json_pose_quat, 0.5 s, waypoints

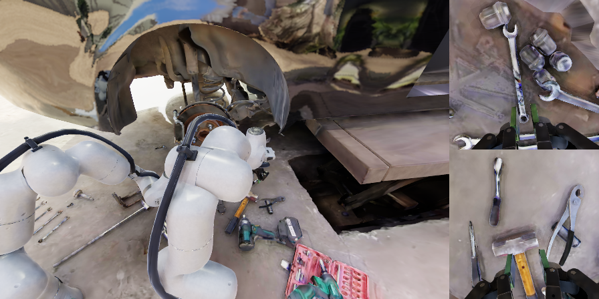R 547 -517 169, 13 -10 -99, -57 -82 1, 38. L 397 -121 3, -1 0 -100, -69 -72 0, 20. Camera -244 -368 980, 79 2 -61, 2 -100 0
{"right": {"position": [0.547, -0.517, 0.169], "rotation": [0.029, 0.952, -0.295, 0.079], "gripper": 0.038}, "left": {"position": [0.397, -0.121, 0.003], "rotation": [0.000, -0.928, 0.373, 0.003], "gripper": 0.020}}

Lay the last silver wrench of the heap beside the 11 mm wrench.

{"right": {"rotation": [0.028, 0.952, -0.295, 0.079]}, "left": {"position": [0.399, -0.118, -0.029], "rotation": [0.000, -0.928, 0.373, 0.002]}}
